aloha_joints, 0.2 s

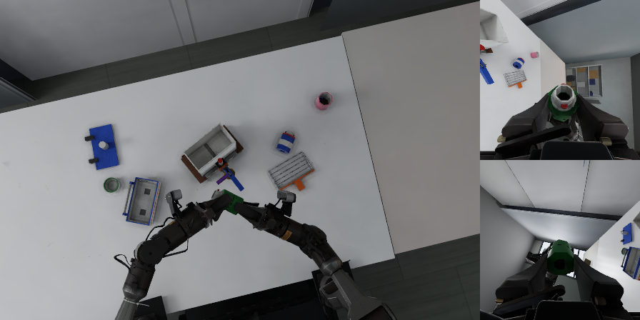R joints 24 72 -31 -36 -63 114, 291 -68 360, 58 76 30, 26 17 -95, 45. L joints -32 83 -75 -72 37 -5, 315 -36 371, 38 -88 -27, -6 -31 95, 45. Camera 237 -64 1499, 15 -3 -99, -22 -98 0
[-0.561, 1.456, -1.315, -1.256, 0.654, -0.091, 0.45, 0.411, 1.260, -0.547, -0.623, -1.103, 1.989, 0.45]

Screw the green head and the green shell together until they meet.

[-0.559, 1.453, -1.316, -1.253, 0.638, -0.098, 0.34, 0.431, 1.276, -0.566, -0.596, -1.085, 1.972, 0.59]
